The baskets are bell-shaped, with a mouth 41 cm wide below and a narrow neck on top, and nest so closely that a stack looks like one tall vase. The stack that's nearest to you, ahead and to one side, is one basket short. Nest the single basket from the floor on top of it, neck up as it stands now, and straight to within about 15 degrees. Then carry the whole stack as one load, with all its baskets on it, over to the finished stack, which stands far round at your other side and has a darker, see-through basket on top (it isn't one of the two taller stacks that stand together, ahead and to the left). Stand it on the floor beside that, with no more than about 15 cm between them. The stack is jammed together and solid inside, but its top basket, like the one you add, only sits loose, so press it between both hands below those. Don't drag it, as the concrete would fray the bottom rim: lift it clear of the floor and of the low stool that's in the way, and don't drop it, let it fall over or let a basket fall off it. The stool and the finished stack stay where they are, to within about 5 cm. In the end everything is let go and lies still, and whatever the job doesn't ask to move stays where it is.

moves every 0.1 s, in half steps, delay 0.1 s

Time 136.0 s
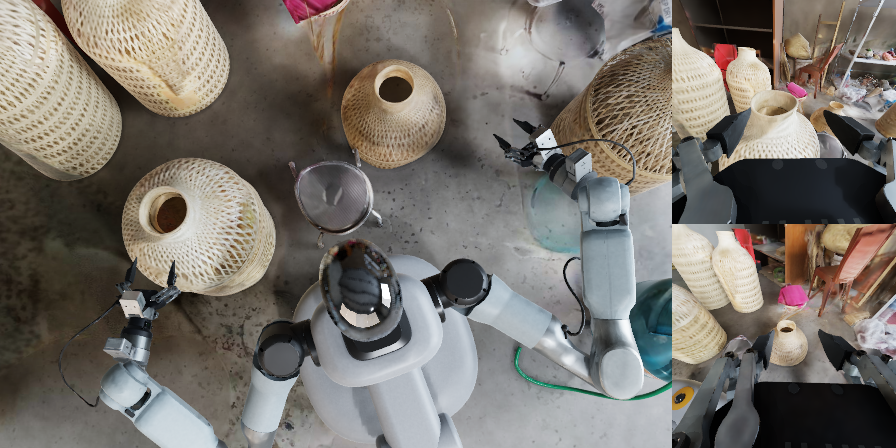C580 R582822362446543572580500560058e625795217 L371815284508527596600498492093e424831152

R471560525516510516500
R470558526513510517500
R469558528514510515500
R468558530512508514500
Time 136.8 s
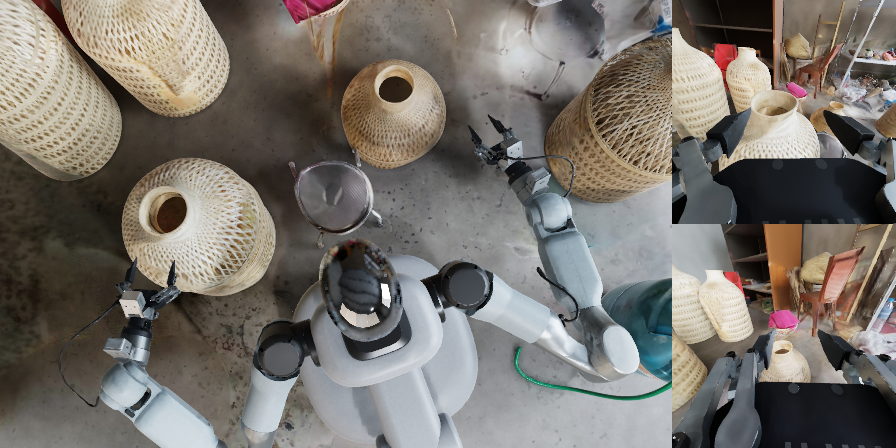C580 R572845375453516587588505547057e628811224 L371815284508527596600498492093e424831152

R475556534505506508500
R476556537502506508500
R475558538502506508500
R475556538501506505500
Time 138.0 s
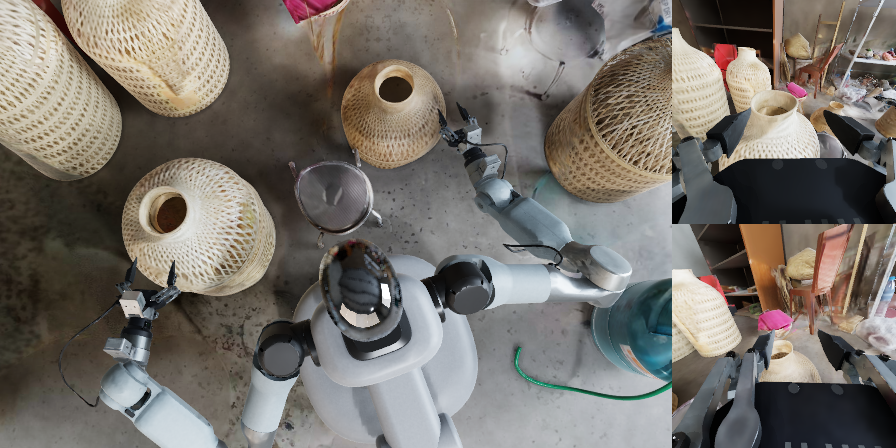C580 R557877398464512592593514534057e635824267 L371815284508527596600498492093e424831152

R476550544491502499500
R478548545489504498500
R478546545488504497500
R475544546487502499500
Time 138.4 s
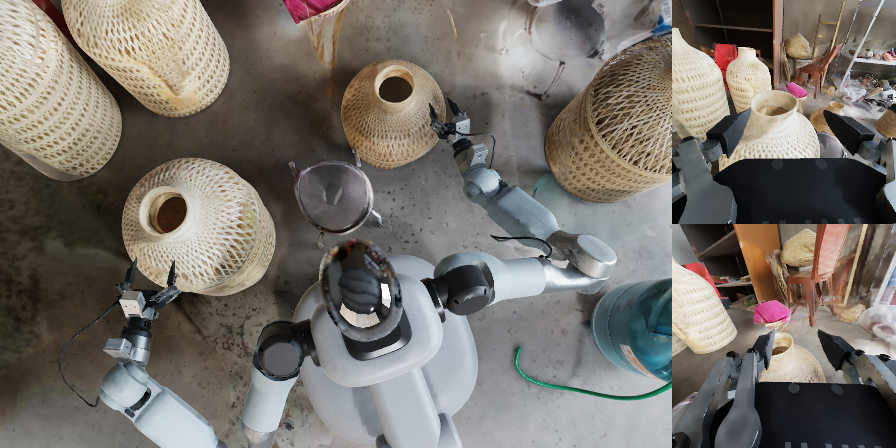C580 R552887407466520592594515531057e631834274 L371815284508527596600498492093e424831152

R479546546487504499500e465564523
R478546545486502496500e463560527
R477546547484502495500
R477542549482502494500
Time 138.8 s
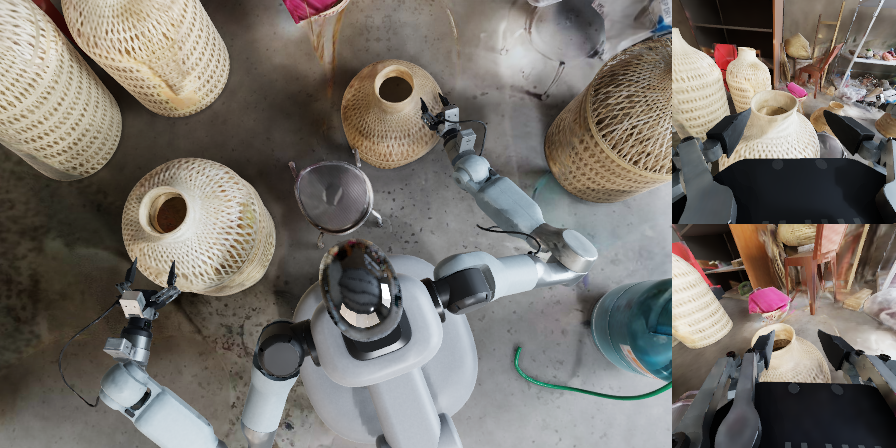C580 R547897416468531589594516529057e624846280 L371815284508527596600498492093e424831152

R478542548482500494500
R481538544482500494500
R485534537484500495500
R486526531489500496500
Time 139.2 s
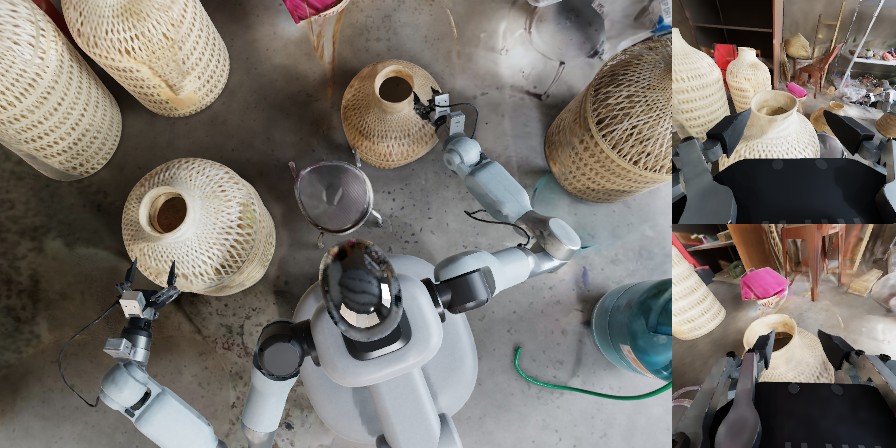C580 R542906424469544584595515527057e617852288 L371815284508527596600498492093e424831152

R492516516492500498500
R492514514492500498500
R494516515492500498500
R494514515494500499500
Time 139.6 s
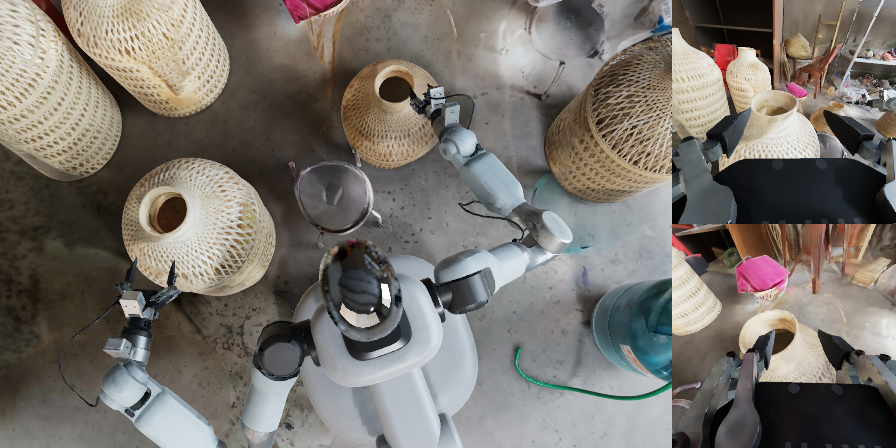C580 R540909428470550581595515526057e613855293 L371815284508527596600498492093e424831152

R496514511495498497500
R494512510495498497500
R497508510e488510509
R496508507496500500500
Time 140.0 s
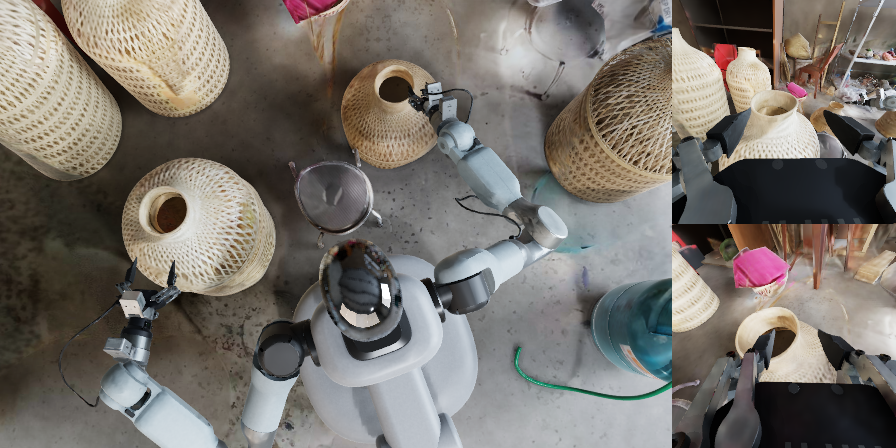C580 R539911430470554579595514526057e611856296 L371815284508527596600498492093e424831152

R496508507
R497504510497500498500
R497506505
R498502503
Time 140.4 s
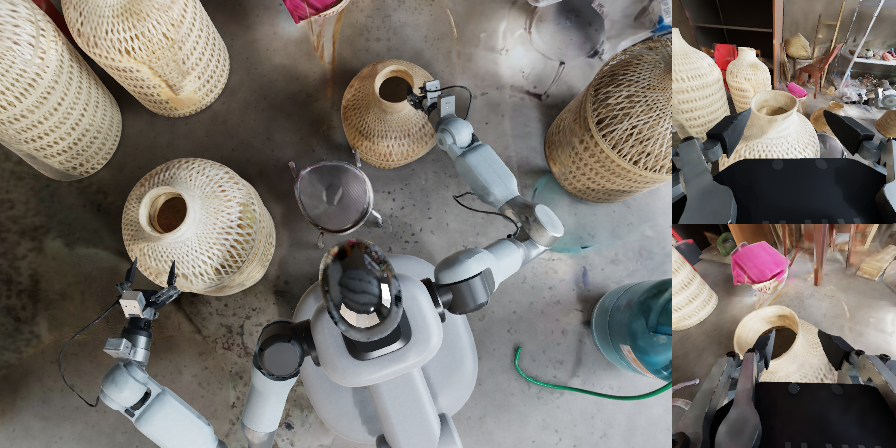C580 R539913432471556577595514526057e609857298 L371815284508527596600498492093e424831152

hold
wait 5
R494516522
R486532543
R484540546
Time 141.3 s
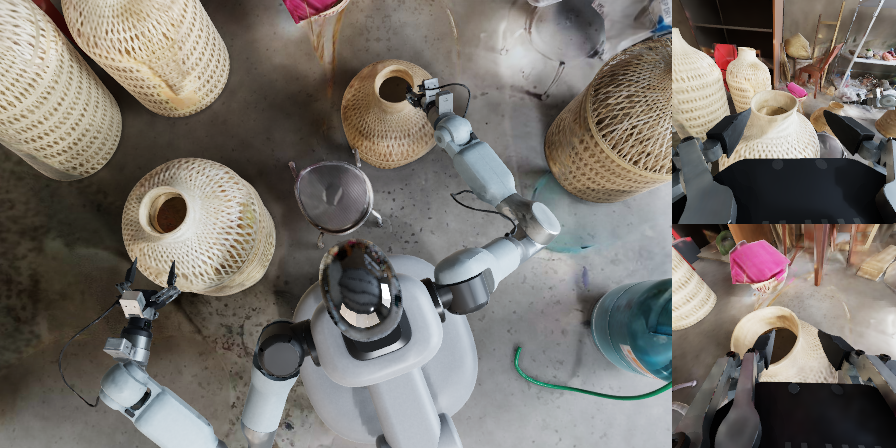C580 R537915435471556577596513527057e606858300 L371815284508527596600498492093e424831152

R490538540
R495530532
R497526524
R496524519
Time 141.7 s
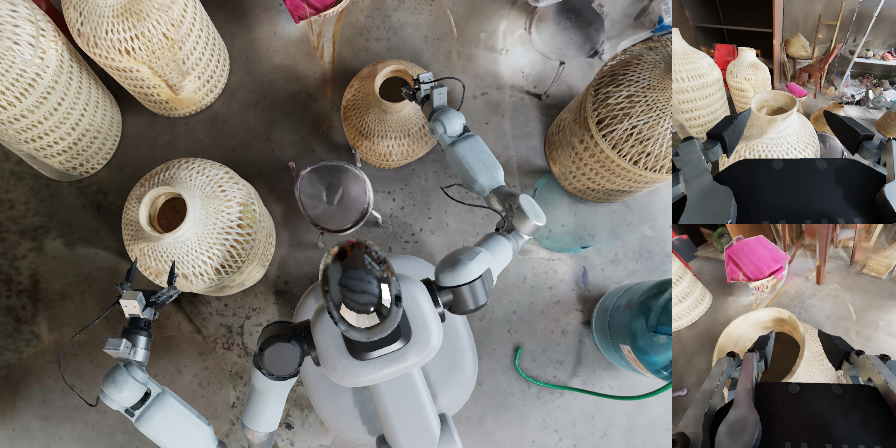C580 R535922442471556577596513526057e599861306 L371815284508527596600498492093e424831152

R496522514
R498518511
R499514509
R499508506
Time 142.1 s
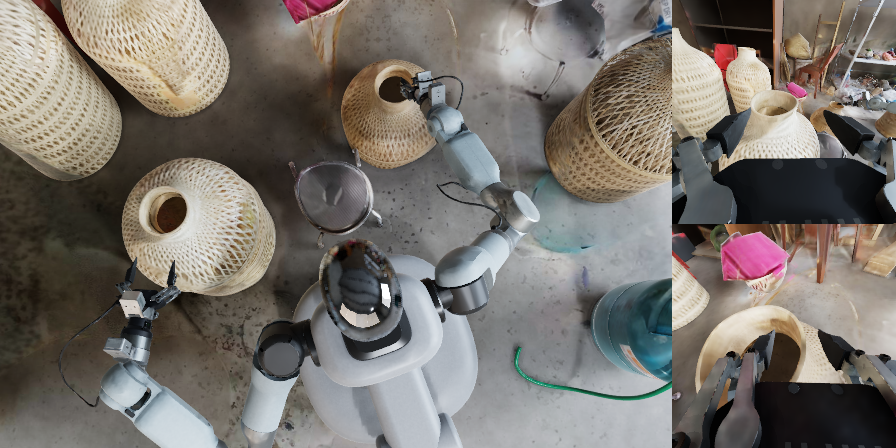C580 R534926445471557577596513526057e596862308 L371815284508527596600498492093e424831152

R497506505
R497506505
R497510505
R498510503
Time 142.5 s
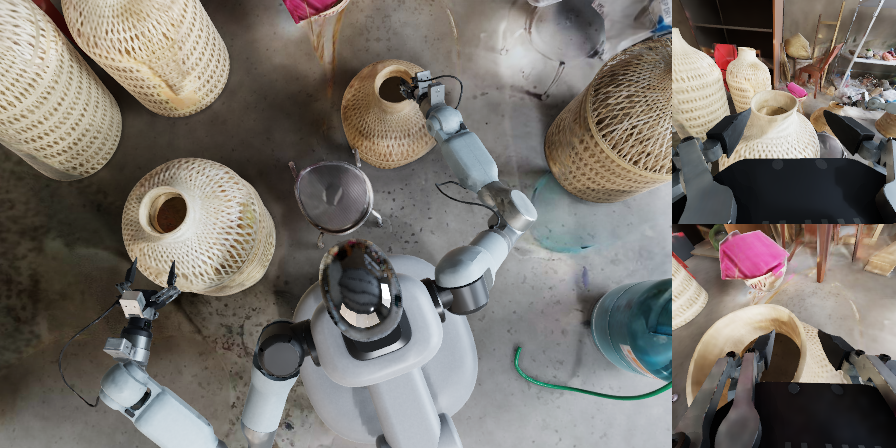C580 R534927446471557577596513526057e594862309 L371815284508527596600498492093e424831152

R498508503
R498504503500500500460
R499500502500500500460
R500498500499500502460
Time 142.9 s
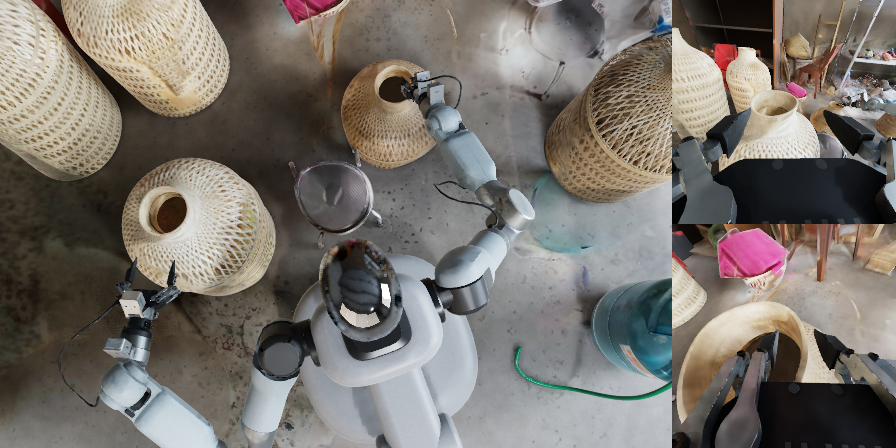C580 R534929446471557577596513526038e593862309 L371815284508527596600498492093e424831152

R500500500499500502471
R500498500502500501484
R500500500502500501486
R500500500500500500486
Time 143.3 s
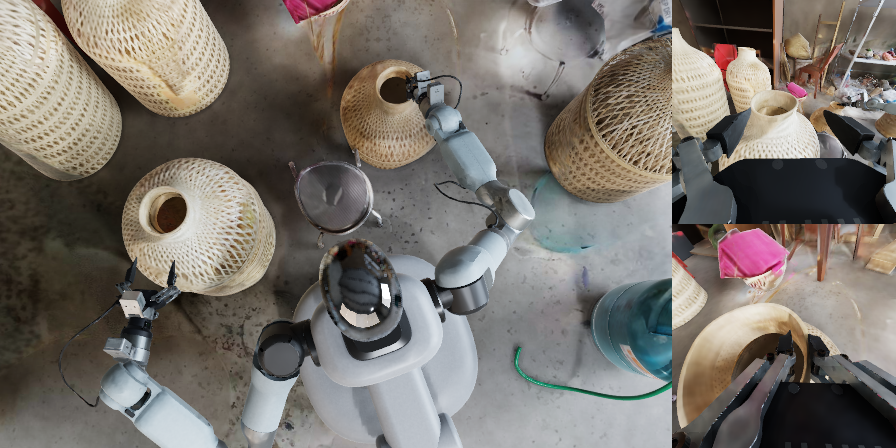C580 R534929446471557577596514526015e593862309 L371815284508527596600498492093e424831152

R500500500500500500486
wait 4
R500484500 L517496515505508499465
R500468500 L535494528511516497465
R498440503 L525496520508512498473e494466490
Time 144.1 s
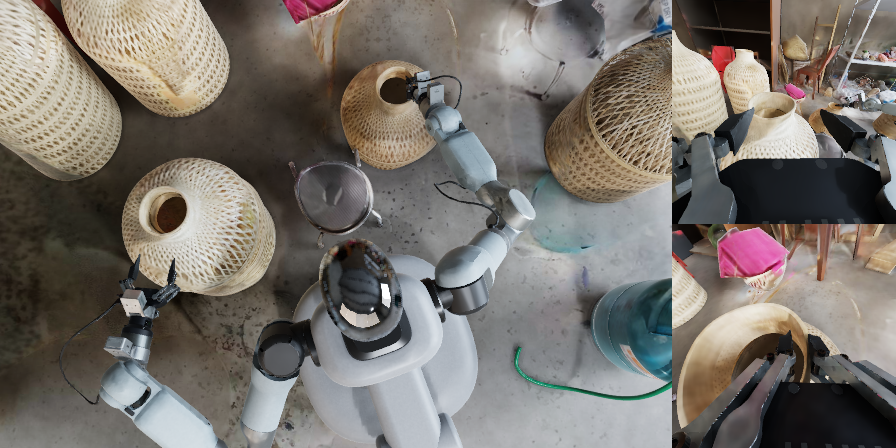C580 R534928446471557577596514526015e594862309 L373814286512524596599497489076e423830152

R497422505 L506500506503502499491e504448481
R497440505503498502490 L497506498
R492440505503496502490 L516498512503506499500
R493432503500494500490 L531492526507514500500e481478500
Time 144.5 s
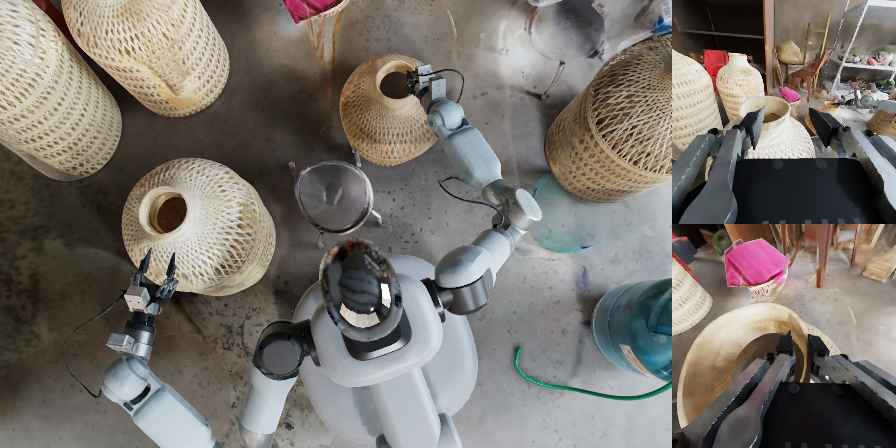C580 R534918446471557577595514526015e597860309 L376814288515522596599497485058e422825151

R493412508 L540494531508516498500e476476502
R489408510504494500490 L536498529507514497500
R483414506503490499490 L536496529508514498500
R483416506502490501490 L536492529508516498500
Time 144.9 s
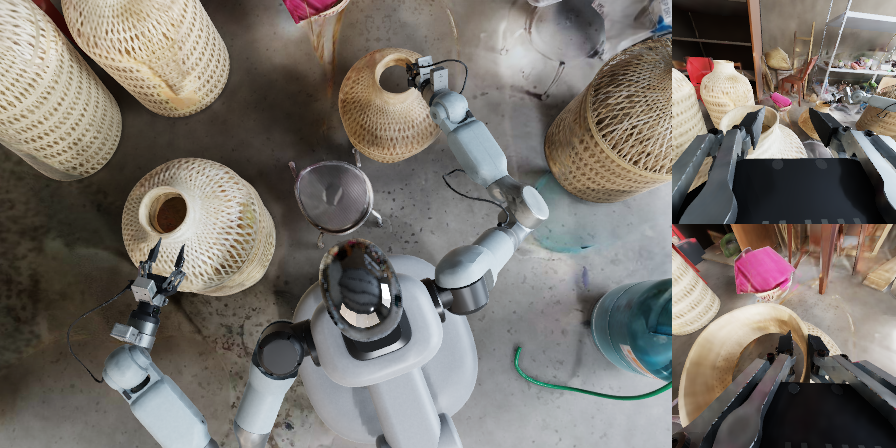C580 R532904446468558575594513531015e601855311 L383813293525516595597497475058e418823152

R489440507e520462517 L523496516503510499500
R485444505502492501490e522456522 L520494517503508499500
R478440501500488496490 L529492522505512499500
R471420506503486499490 L538490530505514499500
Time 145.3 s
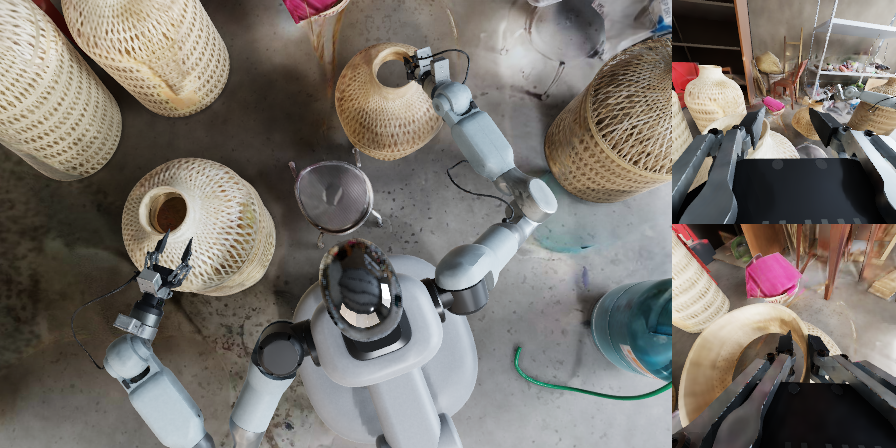C580 R529893447463558573592513536015e604849314 L388811298533512594594498467058e413823154

R479444504503492502490 L523494516503508499500
R479452504503490499490e513456522 L523494516503508499500
R467446501499484497490e512444531 L531492523504512500500
R463426508502480497490 L536490529504514500500
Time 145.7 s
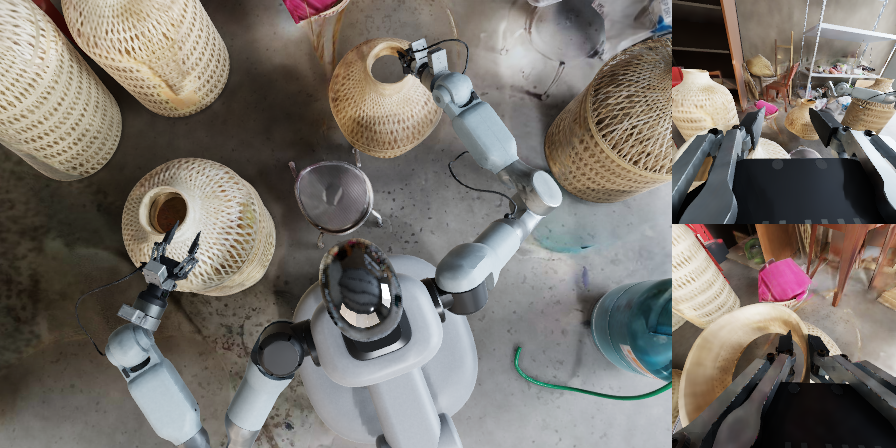C580 R523883447457558570589513544015e605843318 L394810302540510591592498460058e409823157

R478452506503488499490 L522494518503508499500
R475462503501488498490 L523494516502508501500
R461458500499482497490e496454530 L531490523502510501500
R446436505501478498490e491444539 L537488527503512499500
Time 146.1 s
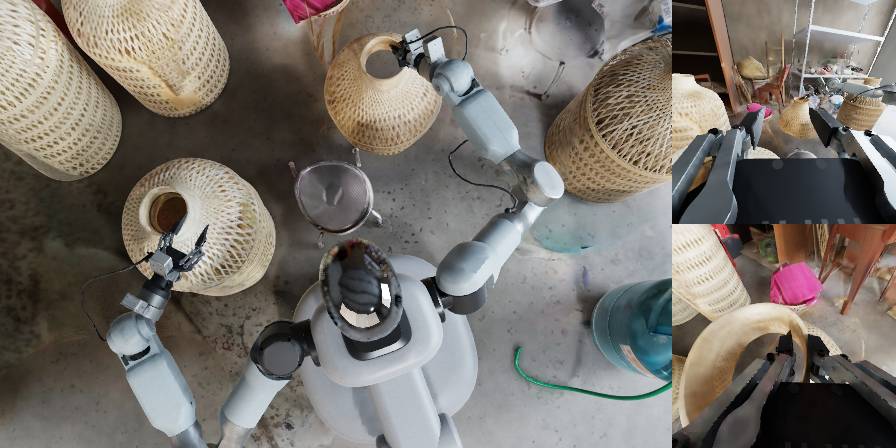C580 R517874447450558564583512554015e604836323 L399808306546509588589499454058e403822160

R474458505502486497490 L523494516503508499500
R473466502501488498490 L521494515502508501500
R454464491498480499490 L529490522501510503500
R440446492500476500490e482444534 L535488528501512503500
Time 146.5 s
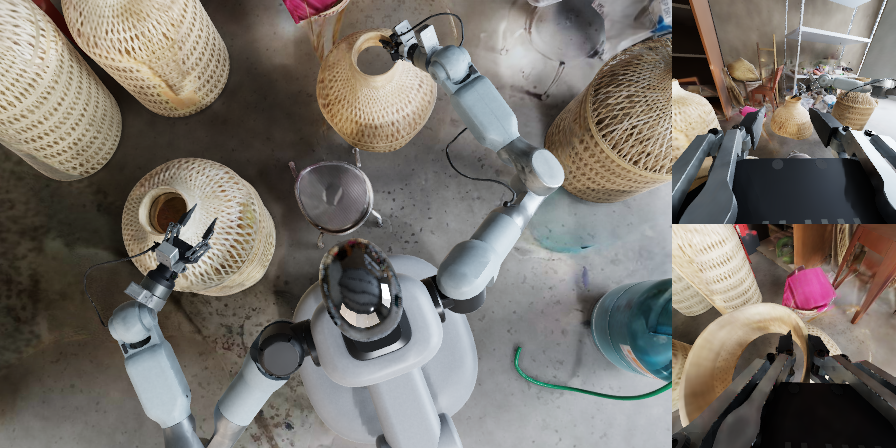C580 R508866446443559557576510564015e602829329 L405807311552508585585500448058e398821164

R468462499501486498490 L523494516500506500500
R471468494501488498490 L521494515500506500500
R456464483499480497490 L529490522499510502500
R441450478500476500490e479448527 L536488526501512503500
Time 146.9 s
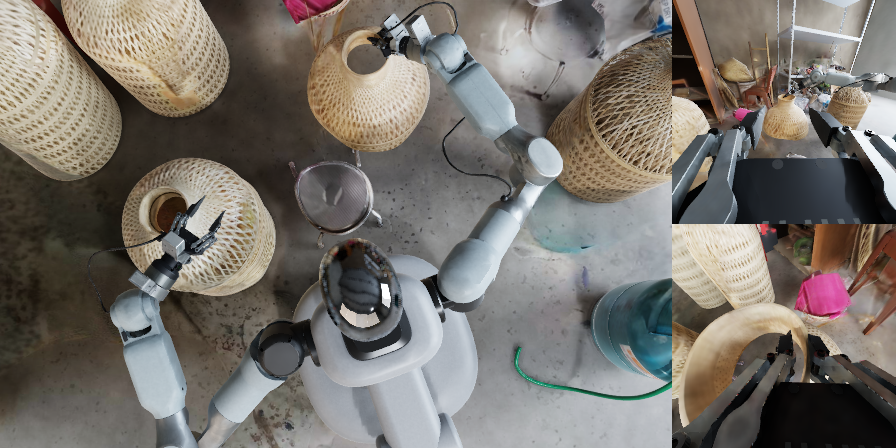C580 R500859444437560549567510574015e599821334 L411805315557508582582501442058e392819168

R467464492501488498490 L519494516501506503500
R475470487501488498490 L519494516499506502500
R463464473498482499490 L529488522498508503500
R448448466500480500490e484452516 L536486526500510504500
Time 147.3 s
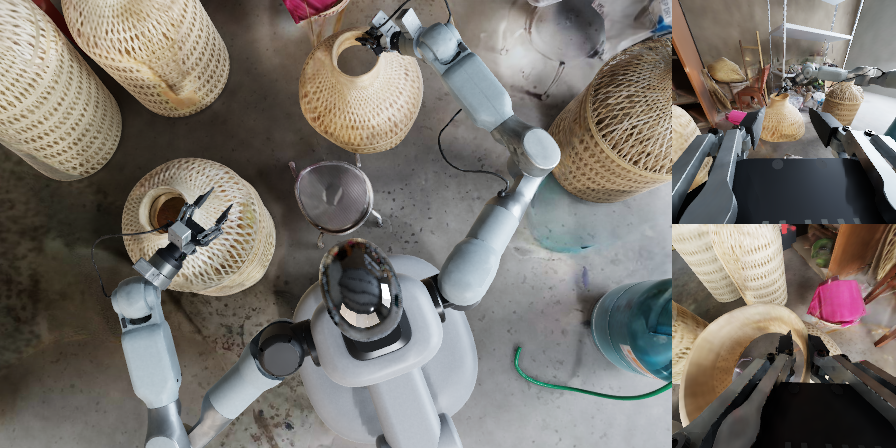C580 R492852440432561541557510582015e597814337 L416803319562510578578502438058e387817173

R469464482500488500490e492458509 L521490515501506503500
R476468478500490500490 L521492515498506503500
R470464468498486499490 L527488521498508503500
R456450457500482500490 L537484524499512506500
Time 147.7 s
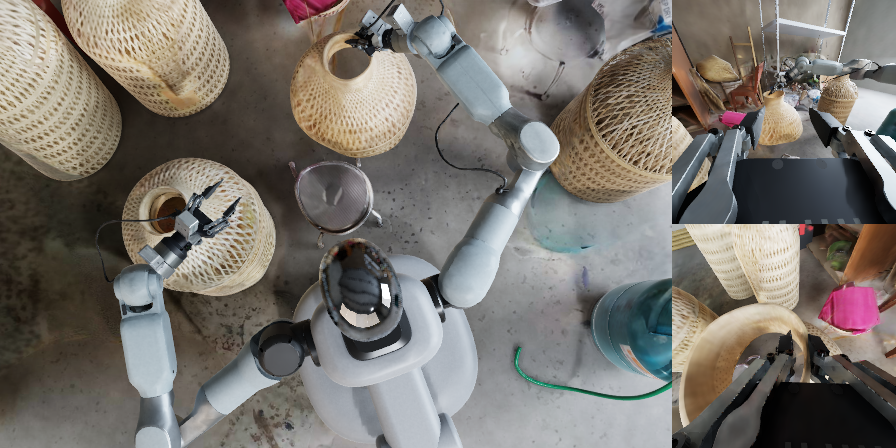C580 R485845435428561533548510587015e594807339 L422802323566512574574503433058e381814179

R470466473502490501490e495460504 L519490516500506504500
R478470471500490500490e502460501 L519488516500506504500
R478466459498488499490 L527488521499508506500
R466450452499486502490 L534484525498510508500
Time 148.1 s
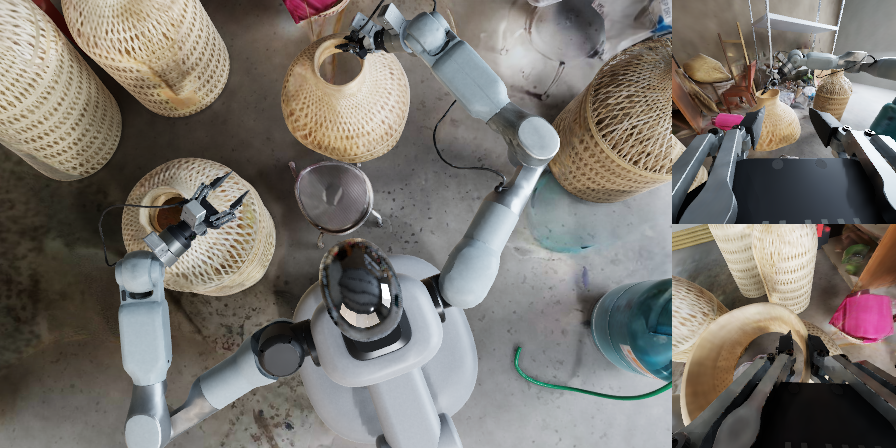C580 R478839428425561526540511591015e593800340 L428800327570516570570505429058e376810186

R474466466502490501490 L517490515498504503500
R478466466502490501490e502464497 L519488516500504504500
R477460453499490502490e503456495 L528486519498508508500
R474450447500488500490 L538482523498510508500
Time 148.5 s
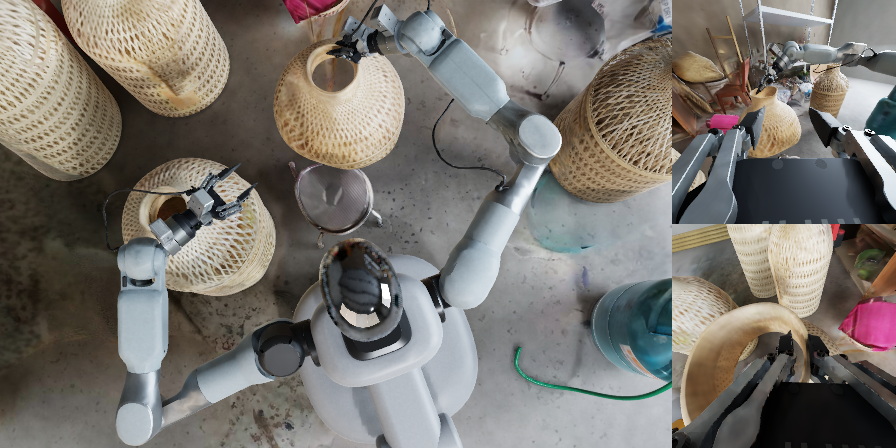C580 R473832420423560520533512594014e593795340 L433798330573520566566507425058e372806193

R486470466500492500490 L519488516500506504500
R484472465500492500490 L517490515499506506500
R480462451499492502490e505464491 L525486520497508510500
R476450439501490503490 L536482522497510510500
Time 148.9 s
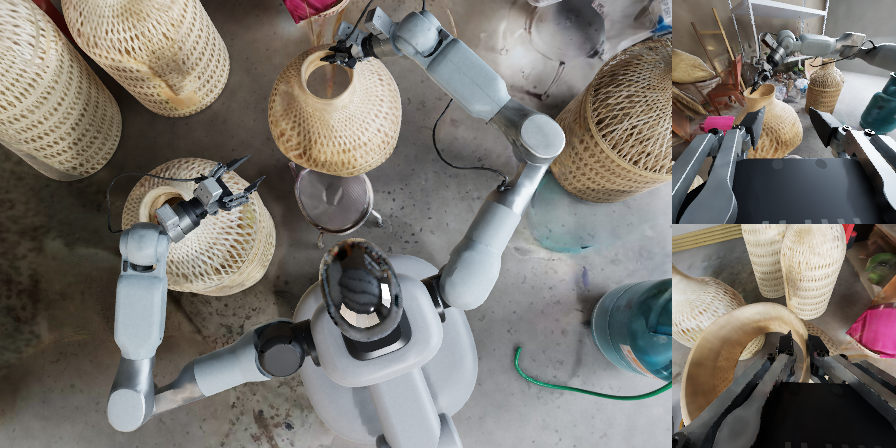C580 R469825412422560515527512595014e593790339 L439795334575525561561509421058e369802201

R488470465502494501490 L520488514499506506500
R489472463500494500490 L520488514499504506500
R487464452499492502490e505460487 L526486518497506510500
R480450439501490503490 L537480520496510511500
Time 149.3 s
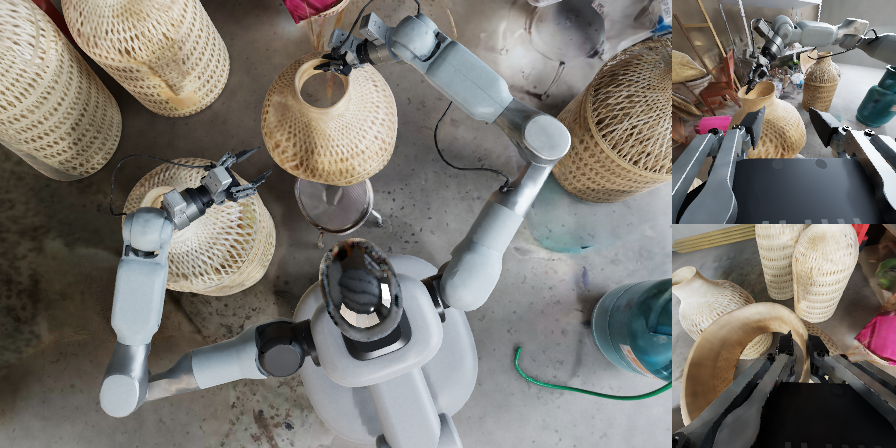C580 R466819403420559510522513597014e594785338 L444793337577530557557510418058e366797210

R491472464 L520486514499506506500
R492472463500496500490 L520486514498506508500
R489462452499494502490e508460484 L527484516496508511500
R484452437501492503490 L537478520496510514500
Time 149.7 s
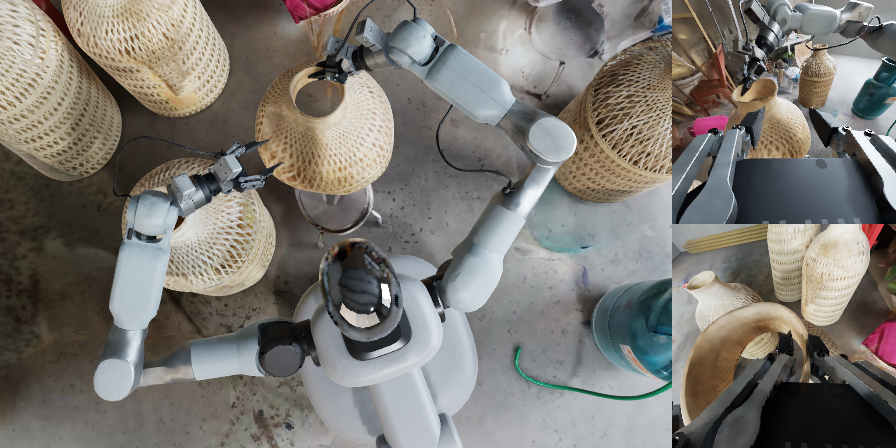C580 R463812394419559507518513597014e596779336 L450791340577537551551511415058e365791219

R492474463 L518486513498506508500
R495476465500496500490 L520486514498506508500
R494470464499496502490e504464481 L525486517497506512500
R491468460e504462481 L531482514497508512500e514442539
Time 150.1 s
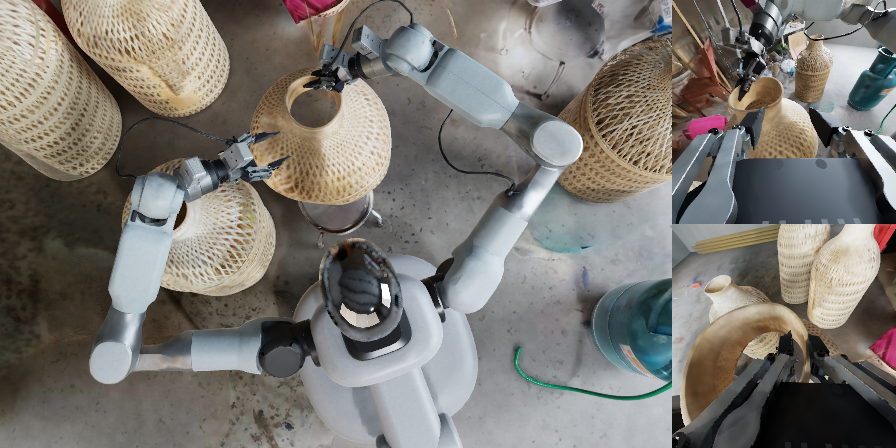C580 R461806386418558503514514598014e597774333 L456788344577544546545513412058e365784229

R495480469502496501490 L519484511498506508500e514446523
R497486475 L514490511498504508500
R499486483 L515490509498504508500
R499486486e499464483 L515492506498506508500
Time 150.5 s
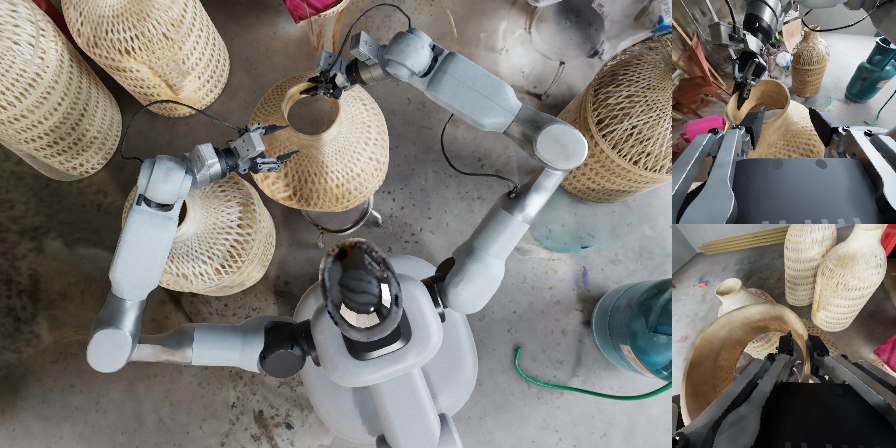C580 R460803380418557502512514598014e597769331 L461785346576550541540514410058e368774235

R498486487e496456479 L510492506497504505500e514460511
R501494491 L509492505497502505500e517458503
R501496491500498500490 L507494504
R499494490e494470487 L507496504500502504500
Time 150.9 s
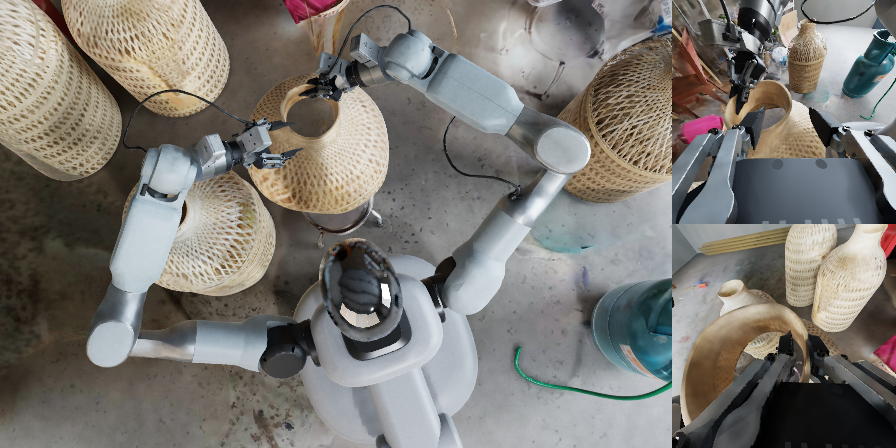C580 R460801378418557502512514598014e597763328 L463784346575554538537514408058e371768238

R498492492e491462483 L507496504
R500494493 L507496504498502503500e518464501
R500496493 L503496502e516462496
R499496495e493480491
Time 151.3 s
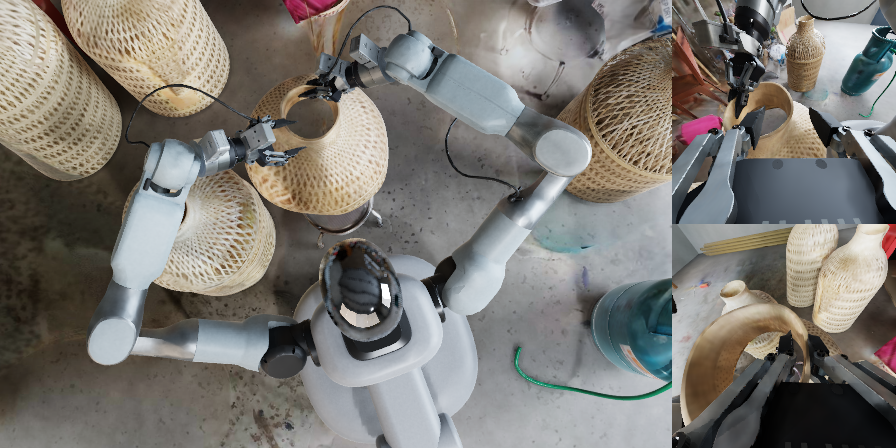C580 R459800377417556502511514598014e596759326 L465783347574556537535514407058e373763239

R499496497e493480491
hold
R501496498
R499496497
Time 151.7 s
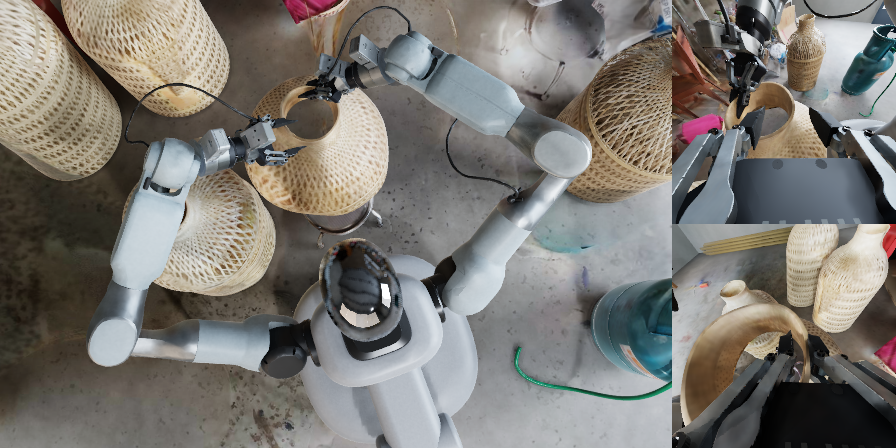C580 R459800377418557502511514598014e596757325 L465783347574557537535514408058e374761239

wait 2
L523514509
L545528518
L552544515
L542540511e514480520
L531530507e514476511
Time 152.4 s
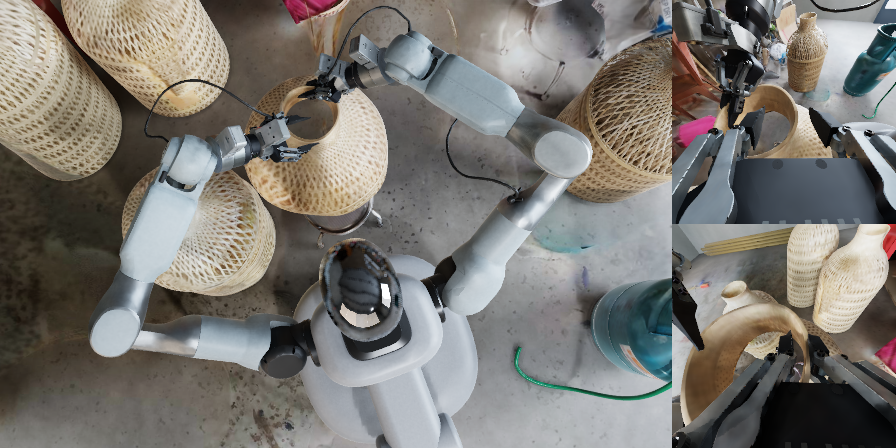C580 R459799377417556501511514598014e596757325 L472788351574556537536514408058e375760243

L520530505
L516528505
L514526504
L512520503
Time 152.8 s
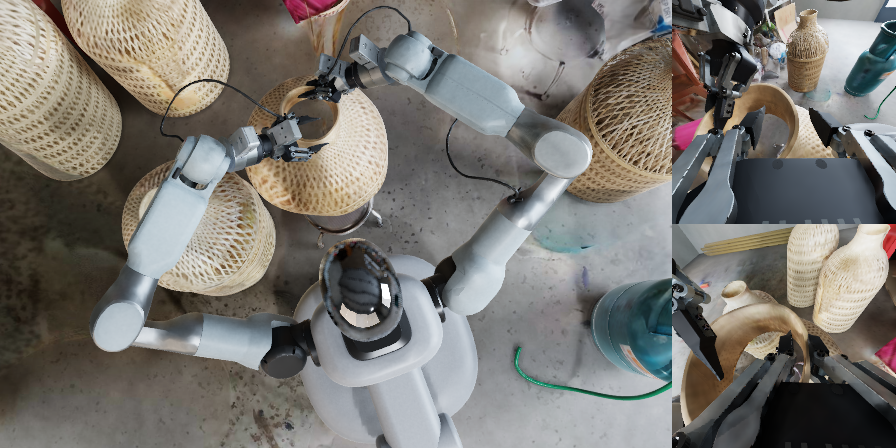C580 R459800377417556501511514598014e596757325 L477794352574556537535514408058e377757245

L510516503e510486503
L506512501e510482499
L502510501
L503510502
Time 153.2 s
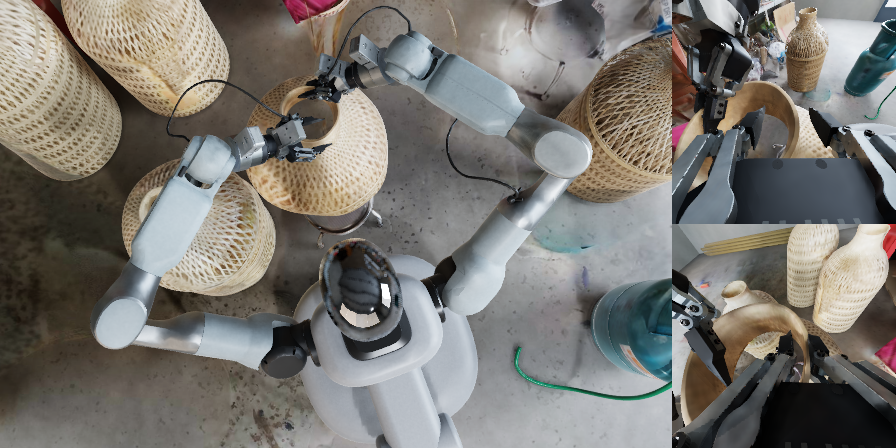C580 R459800377417556501511514598014e596757325 L478796352574556537535514407058e378756246

L506512501
L504514500
L504514500
L503510499500500500460
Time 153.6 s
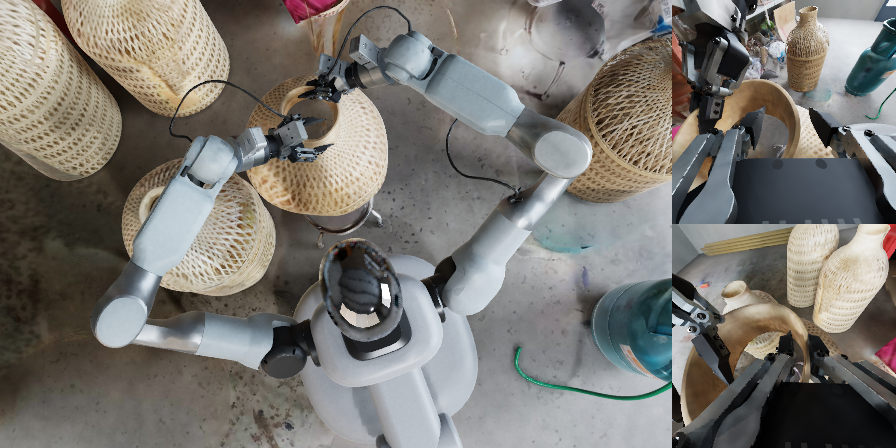C580 R459800377417556501511514598014e596757325 L479798353574556537535514408058e378756246

L501506498500500500460e505492499
L500504500500500500460e505492499
L500502500499500502471
L501502498499500502483
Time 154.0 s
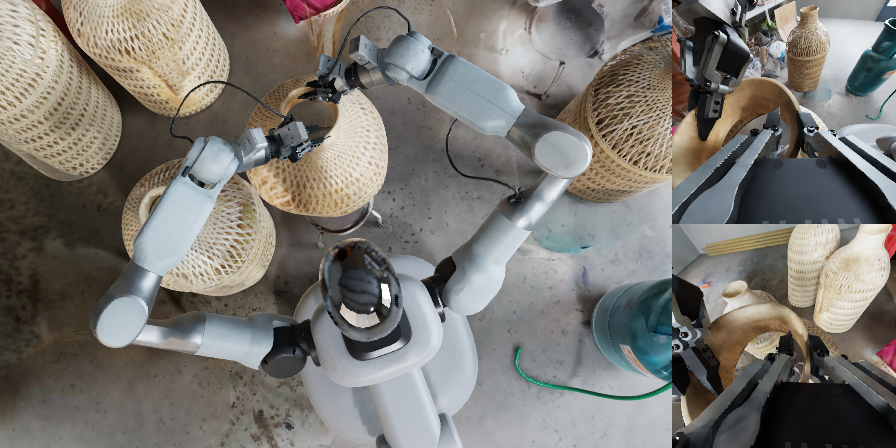C580 R459800377418557501511514598014e596757325 L479799353574556537536514408016e379755246

L505500496500502500486
L505500496500502500486
L505500496500502500486
L505500496
L505500496
L504500498
L504500498
L504500498
L504500498
L504500498
L504500498
R498498499500498500533 L504500498
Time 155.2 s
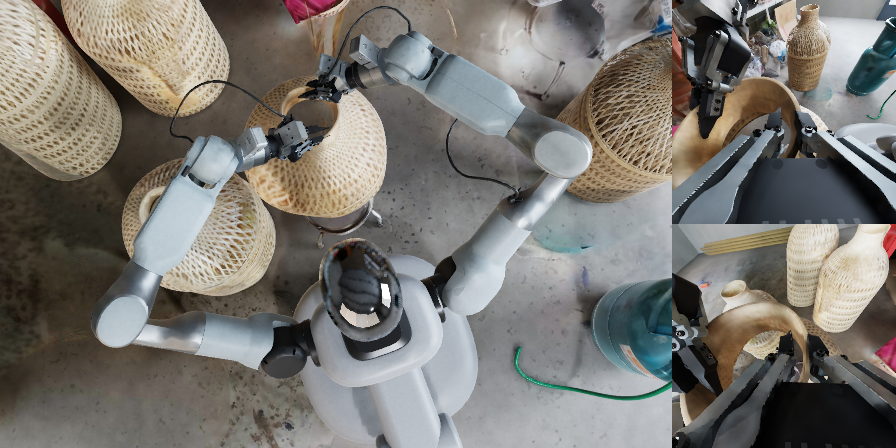C580 R459800377418557501511514598014e596757325 L479799353573557537536514408015e379755246

R498498499500498500533 L504500498
R500502500500500500527
R502506501498500499510 L494496506
R502506501 L494496506
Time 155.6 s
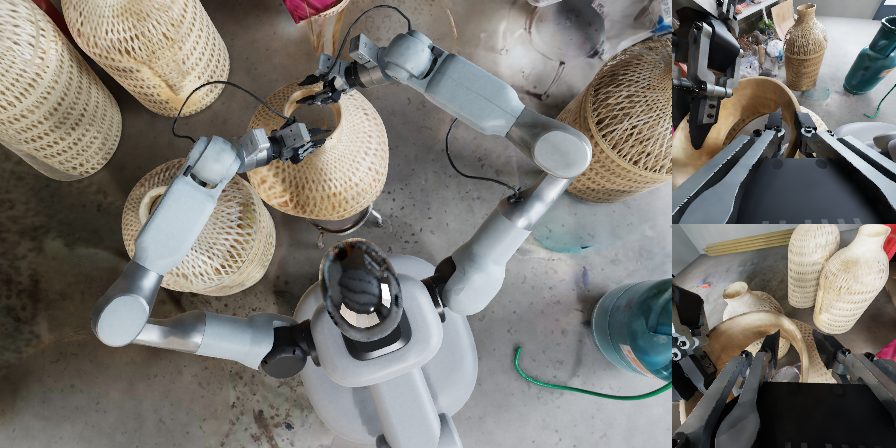C580 R459799377417556501510514599044e596757325 L480800352574557535534513407014e379755247

R502506501 L497496505
R502504501 L498498503
hold
R520476498
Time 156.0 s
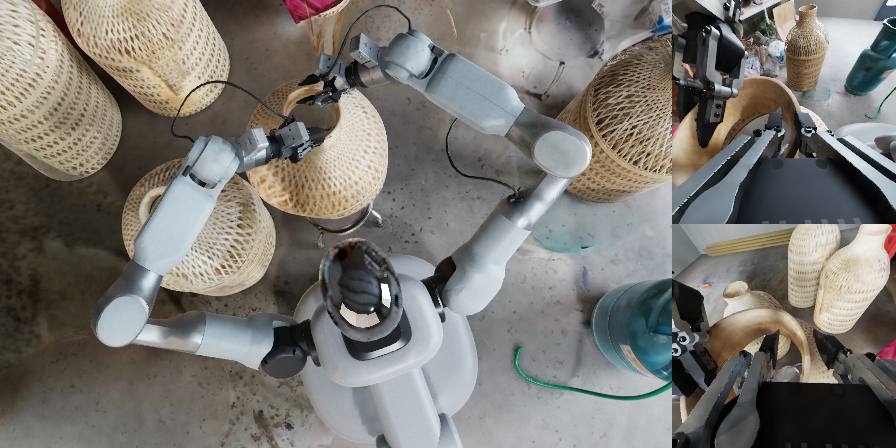C580 R459799377417556500510514598045e596757324 L480799353574557536535514407014e379755246

R537448497
R552434503503502507500
R561444504502502508500
R562466502500502507500e540496461
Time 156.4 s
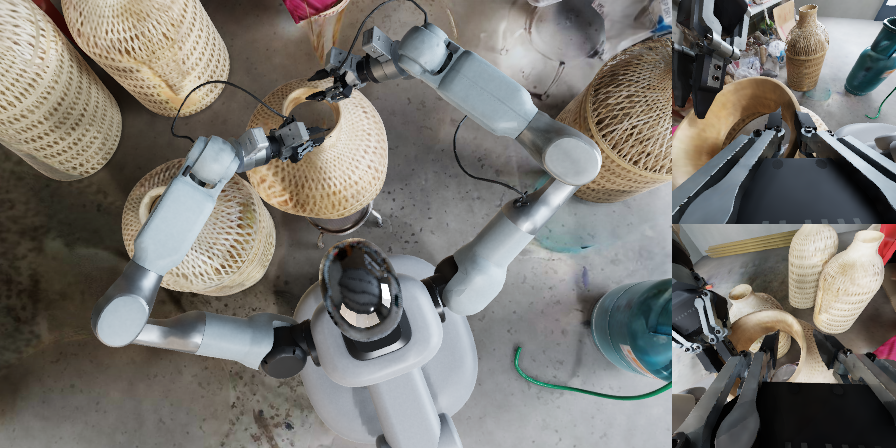C580 R467791376417555500510514598045e600757321 L480799353574557536535514407014e379755246

R550478502500500507500e531492463
R542488500501500505500
R525494501
R519496500500500504500
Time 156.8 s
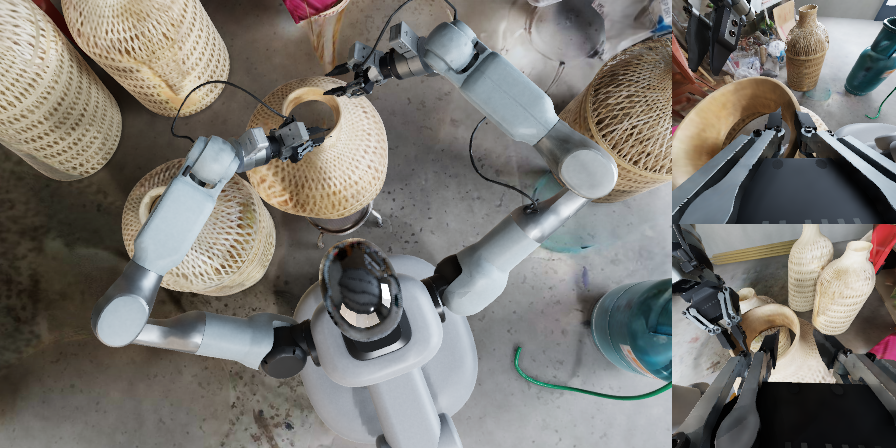C580 R477787377414552501510514598045e607757315 L480799353574557536535514407014e379755246

R520498498e508488479
R523500500500500504500e507482476
R519500500
R514500499
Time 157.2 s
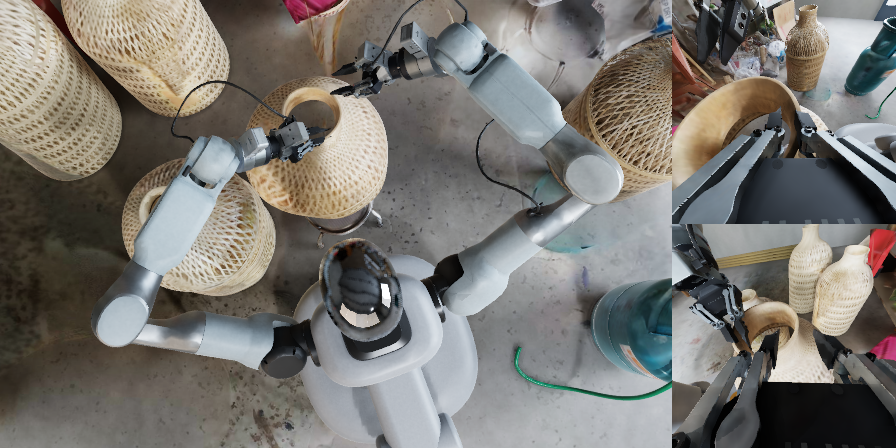C580 R481787377413549501509515598045e609756312 L480799353574557536535514407014e379755246

R512498500
R512498500501500503500
R512498500e501486482
R510498499e500480481
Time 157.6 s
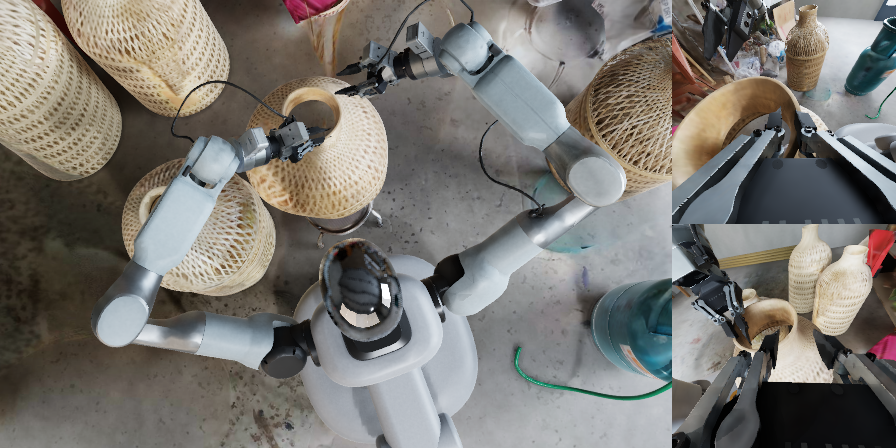C580 R483787377413549501509515598045e610756310 L480799353574557536535514407014e379755246

R508500498502500501500
R504498498
Re499494495
Re496492495
